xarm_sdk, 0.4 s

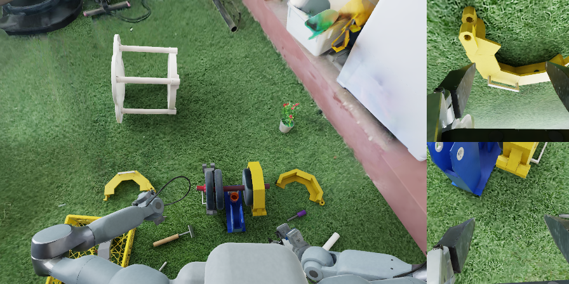R 224 -184 247, 40 24 -88, 54 -84 1, 70. L 391 422 149, 36 37 -86, -65 76 6, 67. Camera 63 58 1472, 43 2 -90, 3 -100 -1
right.set_servo_cartesian([224.3, -184.3, 247.0, 179.1, -27.8, 33.1])
right.set_gripper_position(589)
left.set_servo_cartesian([390.8, 422.3, 149.2, 176.2, 30.5, -141.7])
left.set_gripper_position(564)

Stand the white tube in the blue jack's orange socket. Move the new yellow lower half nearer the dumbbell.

right.set_servo_cartesian([180.1, -245.0, 247.1, 172.2, -25.3, 53.6])
right.set_gripper_position(585)
left.set_servo_cartesian([405.7, 415.6, 139.7, 176.1, 31.5, -140.2])
left.set_gripper_position(566)
